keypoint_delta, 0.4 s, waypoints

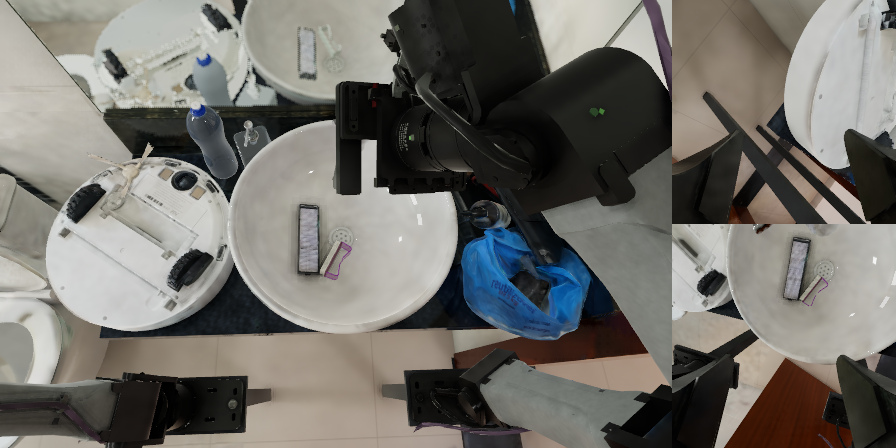R 52 399 221, -33 82 47, 94 28 18, 84. L -572 672 100, 7 76 64, 51 -58 63, 85. Camera 811, 2 93 37, 100 -2 0

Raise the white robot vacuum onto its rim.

R552499523523535472537507481 L526530488470434533526485542
